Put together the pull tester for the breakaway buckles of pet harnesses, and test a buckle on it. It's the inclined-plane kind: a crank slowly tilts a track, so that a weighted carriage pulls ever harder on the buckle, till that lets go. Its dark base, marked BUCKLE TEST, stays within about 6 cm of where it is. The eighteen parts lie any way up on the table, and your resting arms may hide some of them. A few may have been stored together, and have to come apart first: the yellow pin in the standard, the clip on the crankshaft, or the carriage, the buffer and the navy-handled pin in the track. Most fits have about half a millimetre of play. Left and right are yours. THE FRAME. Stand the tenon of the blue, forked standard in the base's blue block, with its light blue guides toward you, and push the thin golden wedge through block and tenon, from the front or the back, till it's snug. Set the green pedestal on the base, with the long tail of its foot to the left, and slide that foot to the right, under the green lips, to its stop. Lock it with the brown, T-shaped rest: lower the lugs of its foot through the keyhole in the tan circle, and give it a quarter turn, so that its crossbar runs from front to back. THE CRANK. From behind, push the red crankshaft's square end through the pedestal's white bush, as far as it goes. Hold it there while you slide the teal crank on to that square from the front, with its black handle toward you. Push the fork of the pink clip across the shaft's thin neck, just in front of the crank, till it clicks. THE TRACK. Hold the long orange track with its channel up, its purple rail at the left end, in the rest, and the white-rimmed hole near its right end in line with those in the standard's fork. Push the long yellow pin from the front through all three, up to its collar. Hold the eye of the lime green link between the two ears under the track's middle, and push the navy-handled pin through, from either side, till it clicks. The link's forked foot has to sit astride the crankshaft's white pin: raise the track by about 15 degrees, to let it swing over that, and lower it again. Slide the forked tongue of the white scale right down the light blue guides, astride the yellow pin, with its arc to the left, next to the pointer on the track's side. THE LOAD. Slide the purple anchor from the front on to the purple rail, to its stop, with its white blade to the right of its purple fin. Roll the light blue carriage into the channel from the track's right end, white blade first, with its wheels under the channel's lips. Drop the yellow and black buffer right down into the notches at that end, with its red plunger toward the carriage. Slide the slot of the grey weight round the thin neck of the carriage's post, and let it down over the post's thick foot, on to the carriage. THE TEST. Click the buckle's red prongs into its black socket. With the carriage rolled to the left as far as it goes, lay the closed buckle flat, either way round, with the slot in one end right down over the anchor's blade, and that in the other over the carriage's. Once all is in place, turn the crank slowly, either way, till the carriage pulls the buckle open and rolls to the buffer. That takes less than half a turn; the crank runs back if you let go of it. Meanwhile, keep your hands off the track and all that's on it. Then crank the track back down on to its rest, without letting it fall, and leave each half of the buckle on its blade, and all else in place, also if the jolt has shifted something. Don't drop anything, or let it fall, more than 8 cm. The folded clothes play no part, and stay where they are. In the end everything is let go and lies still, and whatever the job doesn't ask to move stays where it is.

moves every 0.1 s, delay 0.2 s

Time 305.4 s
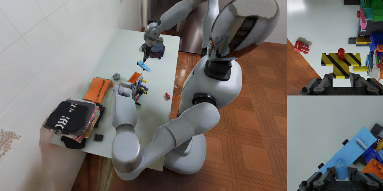C556 R503694470479597510498510401022e591567471 L503697395532571563411499546029e493612263

R498496507495535505490
R497496505494535505490
R497496505494535505490
R496497504494535505490
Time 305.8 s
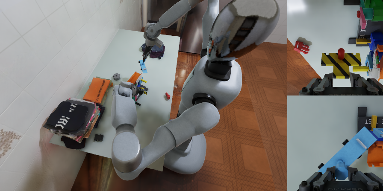C556 R503694470478597511447498415022e588562465 L503697395532571563411499546029e493612263

R496497504493535505490e504505508
R497497504493535505490e507508513
R495503500491522497490
R494507498490509489490
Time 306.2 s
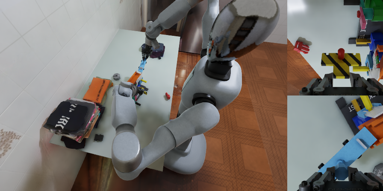C556 R503693472479597512412486455022e586563465 L503697395532571563411499546029e493612263

R491505502495503493490
R489502502497502495490
R492502499496501494490
R490503500497501494490
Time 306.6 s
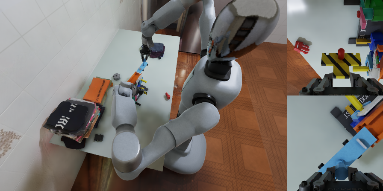C556 R503696471491600504405492470022e580567467 L503697395532571563411499546029e493612263

R491502500498501495490
R491502498
R491501497499500499490e493506502
R494500496e497504503
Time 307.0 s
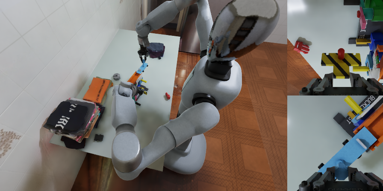C556 R501698470500600499404499471022e573570467 L503697395532571563411499546029e493612263

R495499498
R497499500
R497499501
R497499501
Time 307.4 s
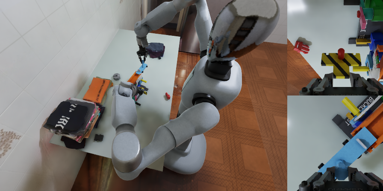C556 R500698469501600499404500471022e572571467 L503697395532571563411499546029e493612263

R498499500
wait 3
R498500498
R497501495500500501490
R498501496
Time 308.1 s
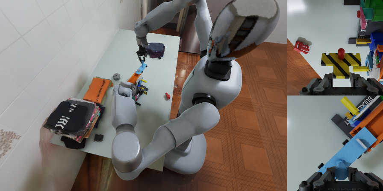C556 R499698469500600499404500471022e571571467 L503697395532571563411499546029e493612263

R499501496
R498500496
R498500495
R498501495
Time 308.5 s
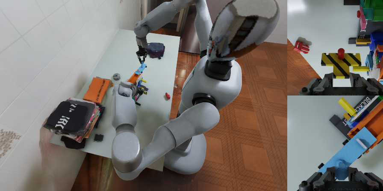C556 R498698467499600499404499471022e571571467 L503697395532571563411499546029e493612263

R498501495
R498501494
R497500494
R497500494
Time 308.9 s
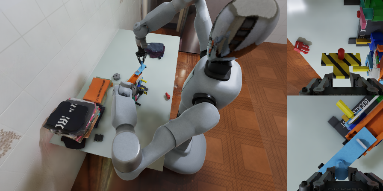C556 R498698466499600499404499471022e570571466 L503697395532571563411499546029e493612263

R497501494
R497500495
R497500494
R496500494
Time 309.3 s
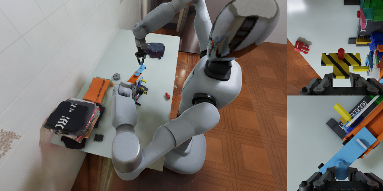C556 R497698464499600499404499471022e569571466 L503697395532571563411499546029e493612263

R497500495
R497500495
R497500494
R497500495e499503502
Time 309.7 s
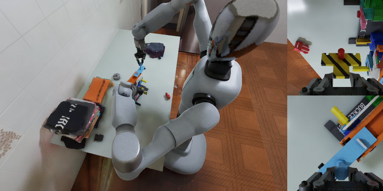C556 R495698461499600498404499471022e568571465 L503697395532571563411499546029e493612263

R497500495e499503502
R497501495
R497501496
R497500495
